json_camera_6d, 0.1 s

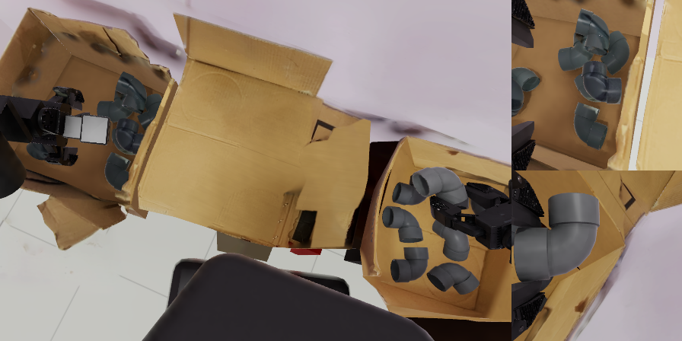R 422 50 748, -22 -39 90, 94 -34 9, 58. L -395 -92 762, -9 -4 99, -12 99 2, 82. Camera 864, 0 -24 -97
{"right": {"position": [0.422, 0.050, 0.748], "rotation": [-0.269, -0.858, -0.437, 0.937, -0.339, 0.089], "gripper": 0.058}, "left": {"position": [-0.395, -0.092, 0.762], "rotation": [0.988, 0.120, 0.097, -0.123, 0.992, 0.025], "gripper": 0.082}}

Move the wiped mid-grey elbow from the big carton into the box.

{"right": {"position": [0.441, 0.063, 0.775], "rotation": [-0.278, -0.848, -0.451, 0.930, -0.355, 0.096], "gripper": 0.017}, "left": {"position": [-0.395, -0.092, 0.762], "rotation": [0.988, 0.121, 0.097, -0.124, 0.992, 0.025], "gripper": 0.082}}
